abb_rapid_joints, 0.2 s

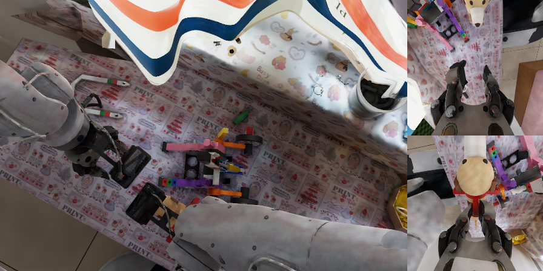R joints 35 -104 -39 -110 35 17 32, 214 81 146, 3 14 -99, 99 -12 1, 13. L joints -63 -54 101 -126 42 -19 13, 245 272 184, -6 -36 -93, -99 16 0, 36. Camera 202 52 1030, 20 11 -97, 46 -89 0
T_ROB_R: MoveAbsJ [35.2,-103.8,-39.5,-109.8,34.7,16.7,31.9], vmax, fine, tool0;
T_ROB_R: g_MoveTo 12.9;
T_ROB_L: MoveAbsJ [-63.0,-54.3,100.9,-125.8,41.7,-19.0,13.5], vmax, fine, tool0;
T_ROB_L: g_MoveTo 35.9;

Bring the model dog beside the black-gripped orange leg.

T_ROB_R: MoveAbsJ [32.6,-103.6,-39.0,-108.8,32.9,18.4,33.2], vmax, fine, tool0;
T_ROB_R: g_MoveTo 0.0;
T_ROB_L: g_MoveTo 36.5;
